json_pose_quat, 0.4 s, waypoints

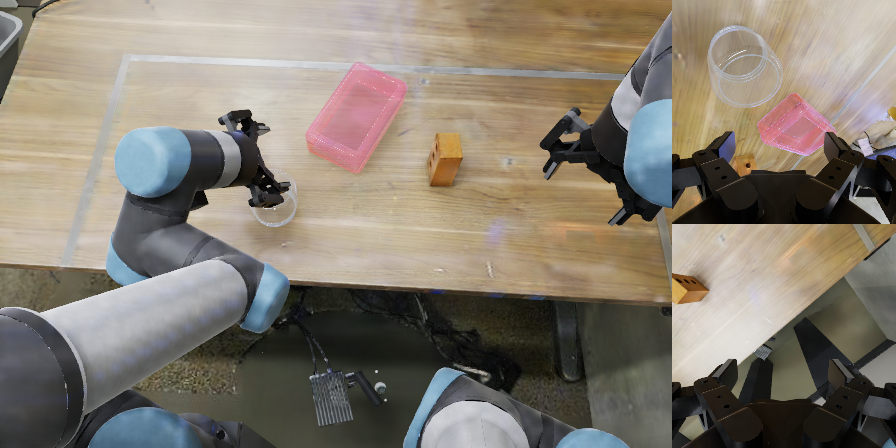R 323 -249 302, -5 1 -100, -66 -75 3, 85. L 446 154 152, 51 -36 -78, 84 39 37, 85. Camera -11 48 896, 42 0 -91, 4 -100 2
{"right": {"position": [0.323, -0.249, 0.302], "rotation": [0.004, 0.934, -0.356, -0.026], "gripper": 0.085}, "left": {"position": [0.446, 0.154, 0.152], "rotation": [0.334, 0.551, 0.765, 0.002], "gripper": 0.085}}

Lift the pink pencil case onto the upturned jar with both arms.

{"left": {"position": [0.467, 0.135, 0.137], "rotation": [0.277, 0.755, 0.589, 0.085]}}
